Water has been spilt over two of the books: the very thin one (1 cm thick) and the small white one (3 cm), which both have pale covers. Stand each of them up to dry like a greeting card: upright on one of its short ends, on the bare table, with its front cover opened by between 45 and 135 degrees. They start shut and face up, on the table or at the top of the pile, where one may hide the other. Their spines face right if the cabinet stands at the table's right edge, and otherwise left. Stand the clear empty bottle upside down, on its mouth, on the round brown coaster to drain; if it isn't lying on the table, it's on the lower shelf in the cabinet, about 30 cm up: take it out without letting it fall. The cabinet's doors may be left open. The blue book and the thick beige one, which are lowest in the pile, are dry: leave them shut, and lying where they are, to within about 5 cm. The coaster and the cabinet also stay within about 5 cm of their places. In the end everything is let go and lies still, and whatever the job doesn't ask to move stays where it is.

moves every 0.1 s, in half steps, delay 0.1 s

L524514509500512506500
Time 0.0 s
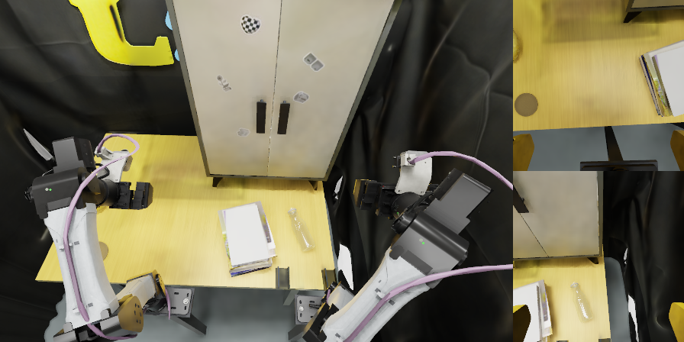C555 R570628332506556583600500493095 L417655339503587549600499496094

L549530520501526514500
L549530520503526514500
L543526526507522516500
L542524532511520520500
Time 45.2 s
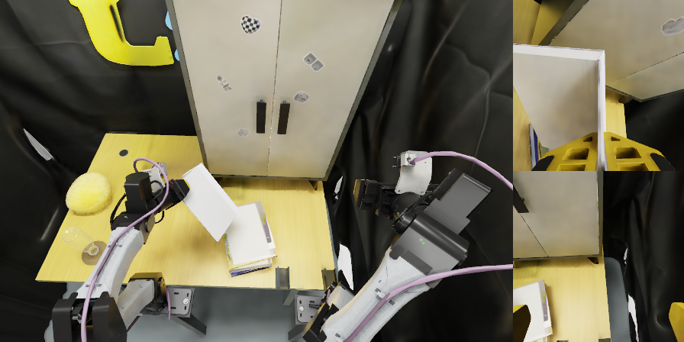C555 R570628332506556583600500493095 L444688368544546577571429502002

L442406545550496508499
L452400544552498510499
L452392548555498514499
L448388552557496515499
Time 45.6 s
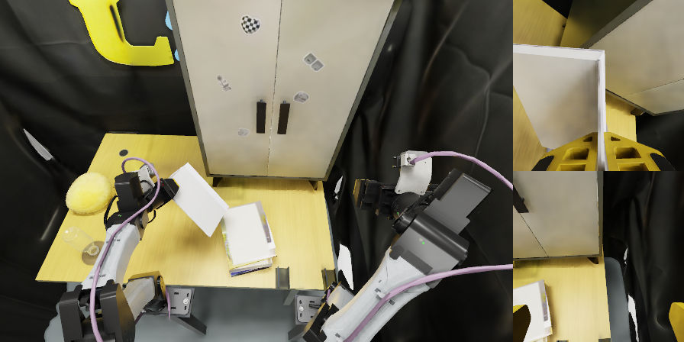C555 R570628332506556583600500493095 L433691370536548580571431510002

L433386559557492517499
L443380557559496517499
L441376563561494519499
L467368556561502519499
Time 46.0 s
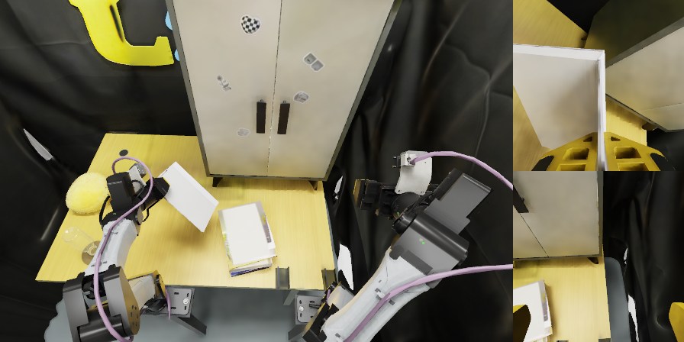C555 R570628332506556583600500493095 L424694374527549583571432517002

L480364551559506519499
L492362542559510519499
L496362540557512517499
L470366553557502519499
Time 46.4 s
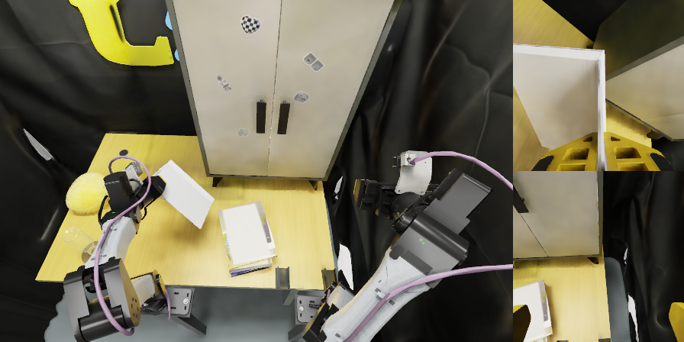C555 R570628332506556583600500493095 L422694375524548584571432518002

L470368553557502519499
L449378562555496522499
L460388552551498522499
L449402560547494522499
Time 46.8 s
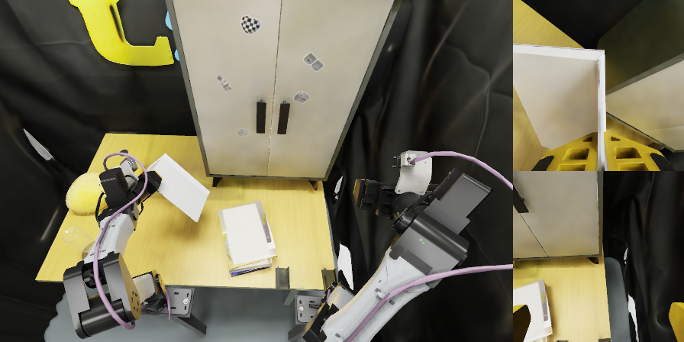C555 R570628332506556583600500493095 L416691379520544588572433518002

L439406571547488524499
L428406583547486526499
L422404592549482528499
L441392577551488526499
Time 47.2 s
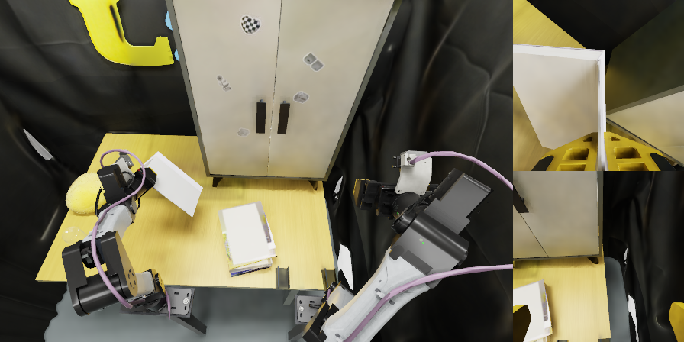C555 R570628332506556583600500493095 L410695385513546588572435523002

L444388581553488528499
L442390585553486528499
L439398601553484526499
L437404609551482526499
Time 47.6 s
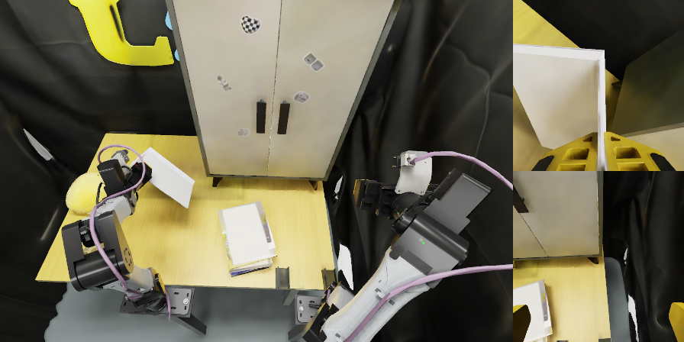C555 R570628332506556583600500493095 L402698393504546589574438528002

L454392586551488524499
L458388588551488526499
L471378571553494524499
L468386590553492524499
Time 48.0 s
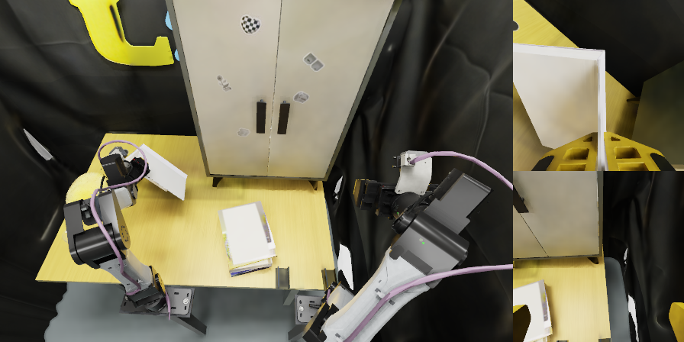C555 R570628332506556583600500493095 L396703401495546589573441535002

L462394598551490524499
L457402612551488524499
L464392590549490522499
L471380567551492522499
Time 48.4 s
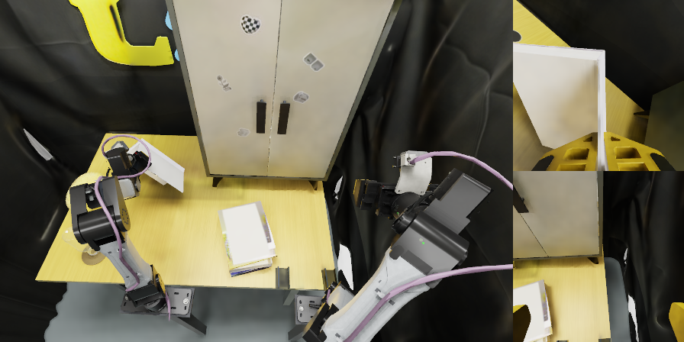C555 R570628332506556583600500493095 L391708412489545588573444538002

L469378573551492522499
L473374571551494522499
L466386590551492522499
L464392592551490522499
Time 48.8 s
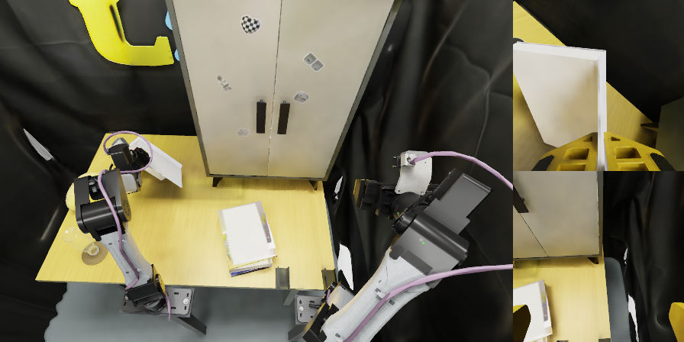C555 R570628332506556583600500493095 L389710417485544588573445540002

L466390590551490522499
L468388586551490522499
L470382577549490522499
L469380573549490522499
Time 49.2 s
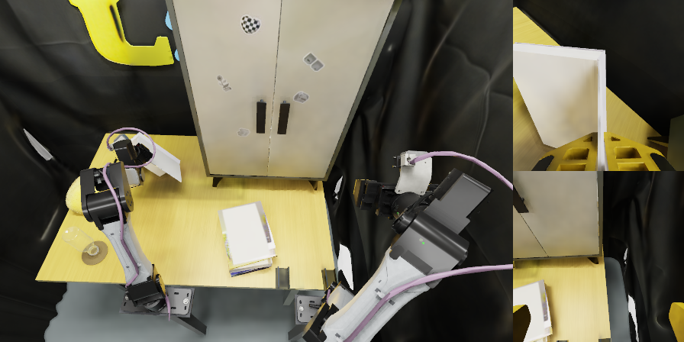C555 R570628332506556583600500493095 L386713425481543588573446542002

L469384567549490522499
L473384559547490520499
L474386553545492520499
L474388549543492520499
